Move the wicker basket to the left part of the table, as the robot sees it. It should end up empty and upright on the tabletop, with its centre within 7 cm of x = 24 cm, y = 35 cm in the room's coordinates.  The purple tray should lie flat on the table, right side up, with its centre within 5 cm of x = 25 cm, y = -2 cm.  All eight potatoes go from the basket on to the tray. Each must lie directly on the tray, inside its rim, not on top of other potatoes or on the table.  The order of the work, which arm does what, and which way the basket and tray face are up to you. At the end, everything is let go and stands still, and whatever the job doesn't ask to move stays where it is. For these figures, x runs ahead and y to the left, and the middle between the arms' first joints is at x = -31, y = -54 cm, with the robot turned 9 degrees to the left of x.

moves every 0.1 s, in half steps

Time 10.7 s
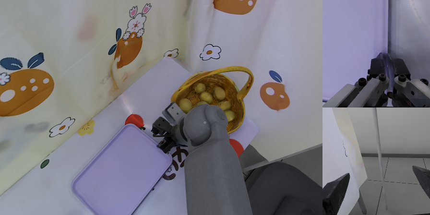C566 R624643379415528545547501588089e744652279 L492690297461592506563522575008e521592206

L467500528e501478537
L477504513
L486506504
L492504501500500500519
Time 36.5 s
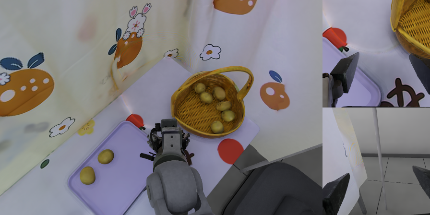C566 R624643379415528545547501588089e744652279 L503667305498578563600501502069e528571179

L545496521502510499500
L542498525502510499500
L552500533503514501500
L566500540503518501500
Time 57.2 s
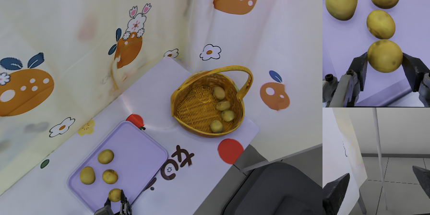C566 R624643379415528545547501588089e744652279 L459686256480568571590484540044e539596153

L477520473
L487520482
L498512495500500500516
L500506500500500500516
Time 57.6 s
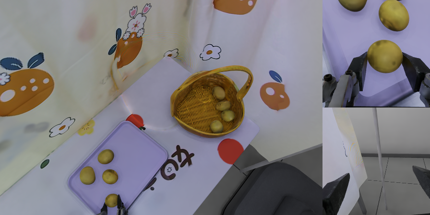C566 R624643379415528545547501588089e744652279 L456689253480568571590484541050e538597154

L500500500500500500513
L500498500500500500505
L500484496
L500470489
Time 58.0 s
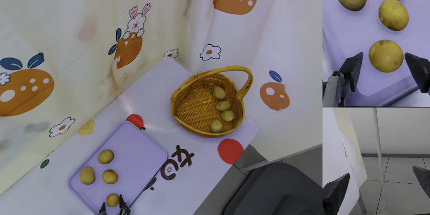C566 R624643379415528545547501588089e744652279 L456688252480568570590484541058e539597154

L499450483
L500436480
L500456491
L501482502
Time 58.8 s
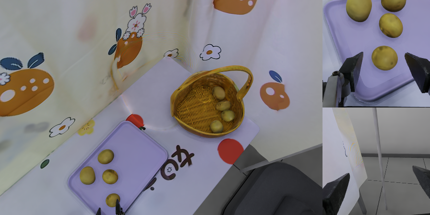C566 R624643379415528545547501588089e744652279 L456679249479568571590484541059e542594150

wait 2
L517488512
L534478522
L550472537497506499500
L557476543495510498500
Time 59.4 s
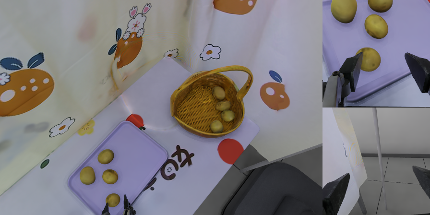C566 R624643379415528545547501588089e744652279 L463676253482570569590484540059e543593148

L556476547493512499500
L558480546490512498500
L556480547490512498500
L560480550491514500500
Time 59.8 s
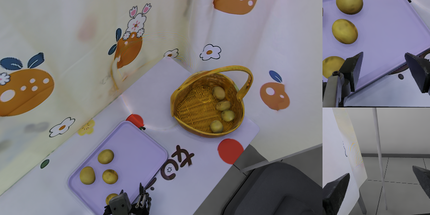C566 R624643379415528545547501588089e744652279 L475673262489575565593485533059e542593149

L540486535494510501500
L541486532493510499500
L549488535488512499500
L559482548488516499500
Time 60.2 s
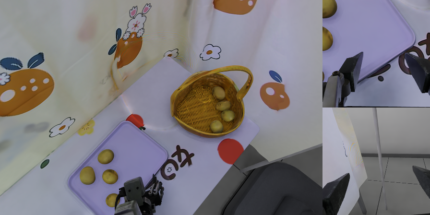C566 R624643379415528545547501588089e744652279 L485671269495580560595486526059e540592152

L541486537493512499500
L538488531493512499500
L549492531488512499500
L558486542487516499500
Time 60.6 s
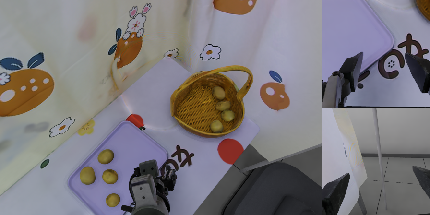C566 R624643379415528545547501588089e744652279 L495669276502584555597485518059e535585158

L538490527491512500500
L535494524489510500500
L548496529488512499500
L560490541487518499500
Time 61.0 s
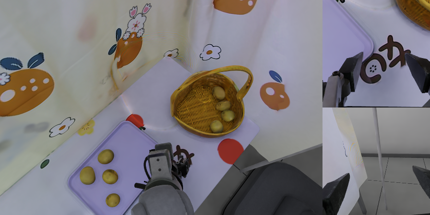C566 R624643379415528545547501588089e744652279 L505667283508587548598485510059e532574168

L538494525491510500500e491442552
L536498526489510500500e493448553
L545498528488512499500
L558496542488516499500
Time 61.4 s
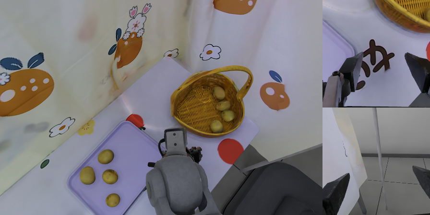C566 R624643379415528545547501588089e744652279 L515667289513591540599485502059e530564180

L538496527491510500500e501448561
L538498527491510500500e503450565
L544502530488510499500
L556500541488512499500
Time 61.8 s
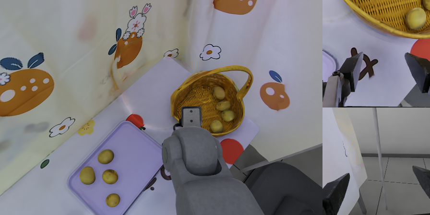C566 R624643379415528545547501588089e744652279 L525666296517593532598483496059e530555194

L537500529493508499500
L535506528496506500500e512468560
L544510535493506499500e515466572
L547510536492510501500
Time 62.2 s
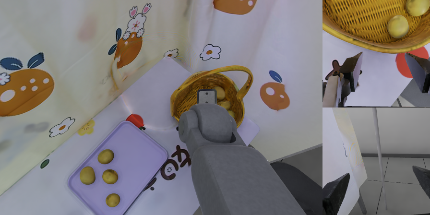C566 R624643379415528545547501588089e744652279 L535668302520594526598482490059e532549207

L533508529496506500500
L525514522
L520516520e520474548
L519514518e526466552
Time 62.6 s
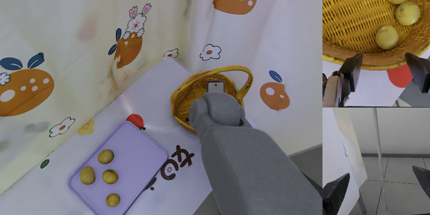C566 R624643379415528545547501588089e744652279 L541670307521594525598481489059e533547216

L510512508
L508510507
L510510508e522478534
L512510508e528472542
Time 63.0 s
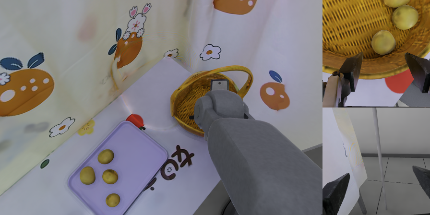C566 R624643379415528545547501588089e744652279 L544672309521594525598481489059e537543222

L506508504
L504506505
L505506506e521482528
L503504503e520482526
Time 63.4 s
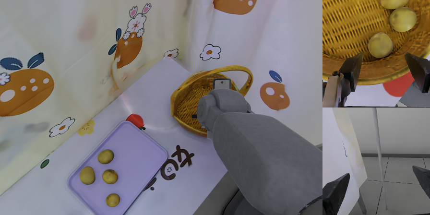C566 R624643379415528545547501588089e744652279 L545673310521595525598481489059e540540227

L497500497
L496498500
hold
hold
L501520508
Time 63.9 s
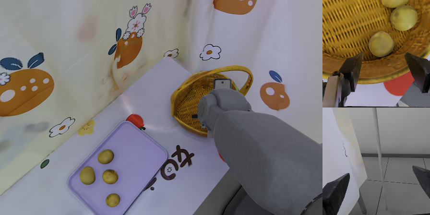C566 R624643379415528545547501588089e744652279 L545674310521595525598482489059e541540229

L504540514501502502500
L507556515
L509556516501502502500
L506548513
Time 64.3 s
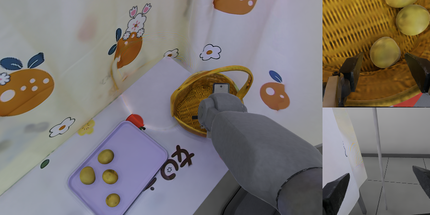C566 R624643379415528545547501588089e744652279 L546684313520595525598483488059e539545234

L508538507
L502520505500500500470
L502508504500500500470
L498502505502500499478
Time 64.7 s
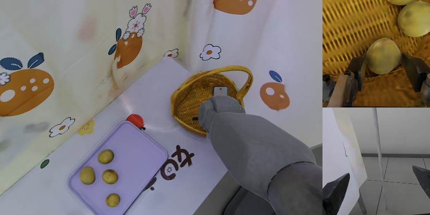C566 R624643379415528545547501588089e744652279 L547687313520595525598482488047e539547236

L497502503500500500483
L495478498500500500483
L492454493501500502483
L479422488
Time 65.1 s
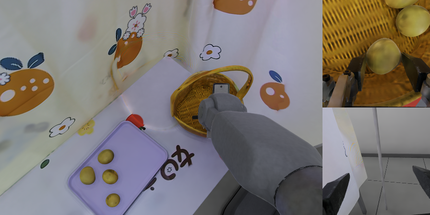C566 R624643379415528545547501588089e744652279 L546681313520595525598482488047e540544233

L472406482
L452412476
L441428472
L432456467
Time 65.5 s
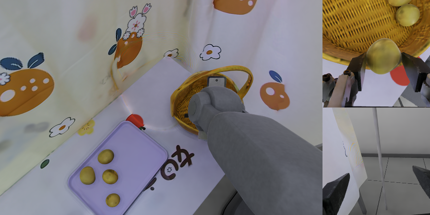C566 R624643379415528545547501588089e744652279 L537666307520595525598482487047e542537224

L430472466e510484482
L433482464e509486491
L430492461
L431498463
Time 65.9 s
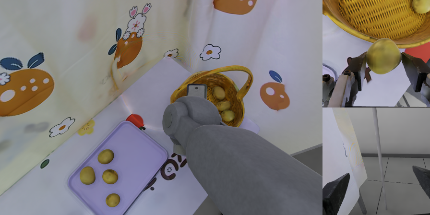C566 R624643379415528545547501588089e744652279 L525663300520595525598483487047e543535220

L430504461
L456504476
L458508475
L450510468e489512496
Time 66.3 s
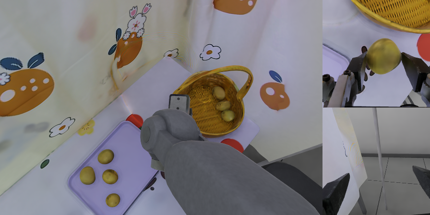C566 R624643379415528545547501588089e744652279 L515664294520595525598483487047e540537217

L433514458e483518492
L455510472
L455512474
L450516468
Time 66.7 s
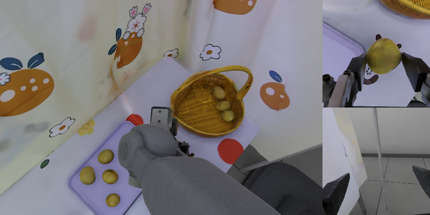C566 R624643379415528545547501588089e744652279 L506666288520595525598483487047e538540216

L435522457
L457514473
L456514476
L449518470
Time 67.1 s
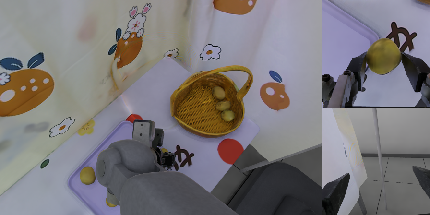C566 R624643379415528545547501588089e744652279 L497670282520595525598483487047e535545215

L435524459e471544480
L457516473e479532483
L459516481
L452522476
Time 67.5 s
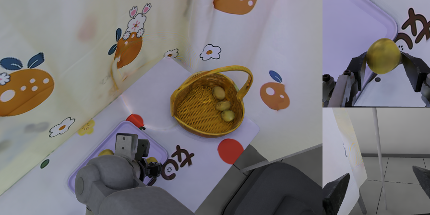C566 R624643379415528545547501588089e744652279 L487673276520595525598483487047e531551213

L437530463
L457522473
L458526480e483540497
L453534478e478554499
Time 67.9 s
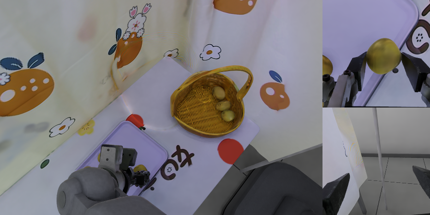C566 R624643379415528545547501588089e744652279 L479679271520595525598483487047e528558213

L452534476
L461534482
L470534492
L482530495
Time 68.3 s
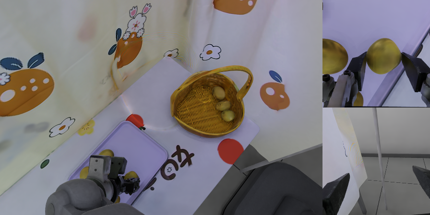C566 R624643379415528545547501588089e744652279 L472686267520595525598483488047e525567214

L491522500
L497510503500500500514
L499504503500500500513
L499500503500500500510
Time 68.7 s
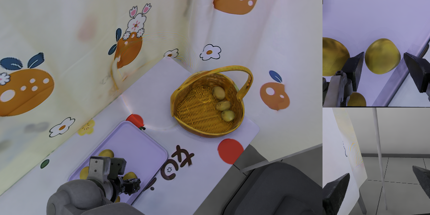C566 R624643379415528545547501588089e744652279 L471688267520595525598483488057e524569215

hold
L496484500
L495470498
L488450497
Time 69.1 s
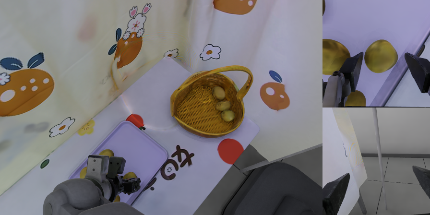C566 R624643379415528545547501588089e744652279 L471684268520595525598482488058e525568215

L484438494e504480479
L487458495e501488482
L493482503
hold
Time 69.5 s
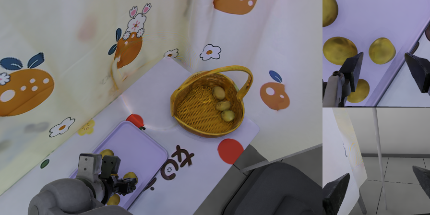C566 R624643379415528545547501588089e744652279 L469678267520595525598483488058e525565212

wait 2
L515486513
L530470528
L546466543502502499500
L555472548504504498500
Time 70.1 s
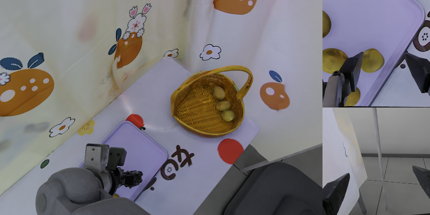C566 R624643379415528545547501588089e744652279 L475673272520595526598483488058e527560212

L558478546
L537486529e506484484
L542488529509506500500e502490471
L552488538515506500500
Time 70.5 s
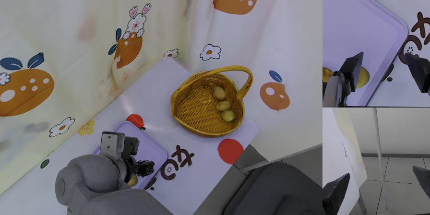C566 R624643379415528545547501588089e744652279 L483670279520594529597484485058e528556209

L567486542516508497500
L547490531510508498500
L545494528513508499500
L553494535517508499500e497508460
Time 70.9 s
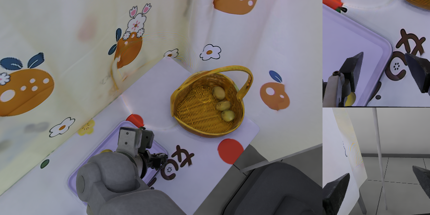C566 R624643379415528545547501588089e744652279 L493668286523590537596485478058e529554204

L569492541518510496500e497512455
L549494531512508497500
L549498531513508499507
L553498535518508501507
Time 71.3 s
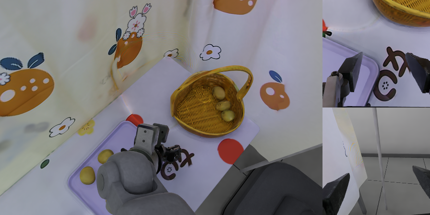C566 R624643379415528545547501588089e744652279 L503667293526586545595487471062e529556198

L568498539519510498505
L550498528512508497500
L548500529513508499500e494522483
L552502538517508499500e491530480
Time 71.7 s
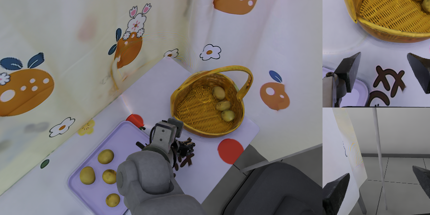C566 R624643379415528545547501588089e744652279 L513667300529580552593490465065e528558195

L568504544520510495500
L546502530512508497500
L542504529510508498506
L546504543513508501506
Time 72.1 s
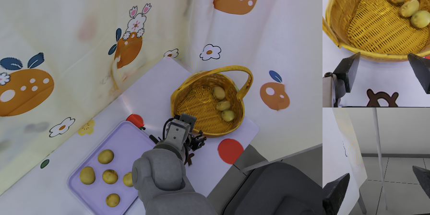C566 R624643379415528545547501588089e744652279 L522667308533574559591493459067e527562194

L560508550515508500500
L545506532510506498500e491526504
L542510534504504498500e490526511
L542510549504502498500
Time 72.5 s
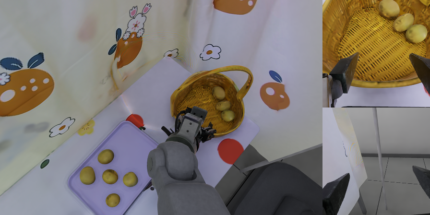C566 R624643379415528545547501588089e744652279 L531669316535570562589495455070e525566197

L552512558
L536510536
L533512538
L535516548
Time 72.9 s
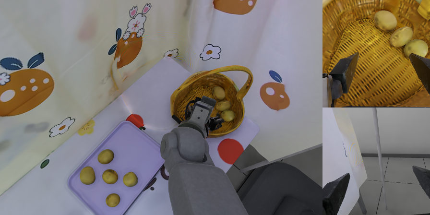C566 R624643379415528545547501588089e744652279 L538671325536569562589495455070e524568205

L540518554e493526543
L527514540e494528527
L519514533
L515514528
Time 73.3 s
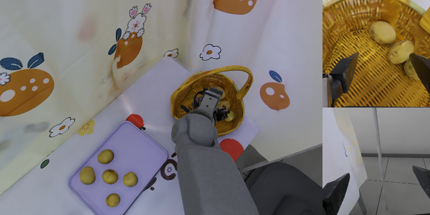C566 R624643379415528545547501588089e744652279 L544674333537569562589494454070e523572211

L513512525
L509510520
L507508516
L507508515
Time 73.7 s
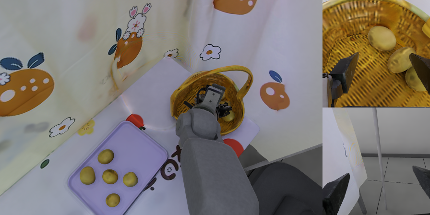C566 R624643379415528545547501588089e744652279 L547676337537569562589494454070e523573215

L504506514
L506506513
L506506513
L505506511
